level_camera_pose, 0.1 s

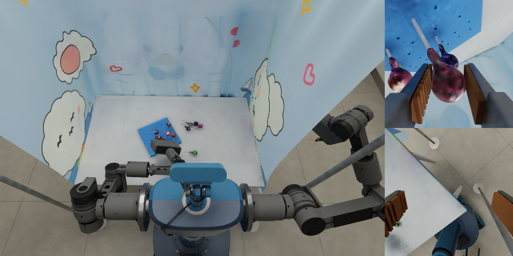R 520 847 475, -1 95 30, 71 22 -67, 68. L -162 1133 588, -41 56 71, -87 -47 -14, 25. Camera 1229, 2 86 50, 100 -2 0
R630712369499595530571522433068 L460783397459556571413453486025

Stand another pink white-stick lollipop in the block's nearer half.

L460783397459556572413453486010
